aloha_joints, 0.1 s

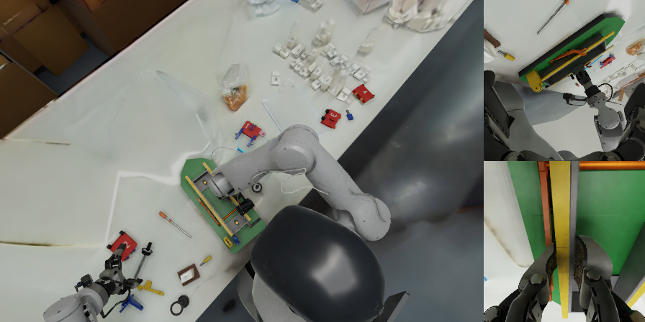R joints 38 -92 -60 -92 -77 -35 -20, 388 -61 60, -1 1 -100, 14 99 0, 18. L joints -47 -18 45 -87 -75 50 -54, 441 342 253, 17 -54 -83, 79 -43 44, 119. Camera 209 44 1186, 20 -22 -95, -74 -68 0
[-0.823, -0.317, 0.787, -1.518, -1.317, 0.868, -0.944, 0.99, 0.664, -1.611, -1.053, -1.613, -1.338, -0.604, -0.343, 0.15]

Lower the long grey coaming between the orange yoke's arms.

[-0.823, -0.317, 0.787, -1.518, -1.317, 0.868, -0.944, 0.99, 0.663, -1.611, -1.054, -1.612, -1.340, -0.604, -0.349, 0.09]
